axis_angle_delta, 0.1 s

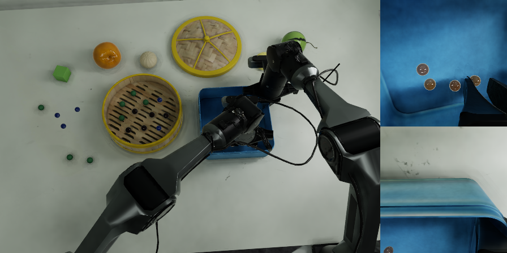R 423 -196 26, -8 -1 -100, -2 -100 1, 3. L 313 -118 30, 4 -14 -99, -16 -98 13, 22. Camera 56 34 855, 35 -1 -94, -7 -100 -1

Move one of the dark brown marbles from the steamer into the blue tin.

right gripper: 0.0
left position: 0.9 2.2 4.3; rotation: -0.52 -0.79 -0.32 1.9; gripper: 2.1
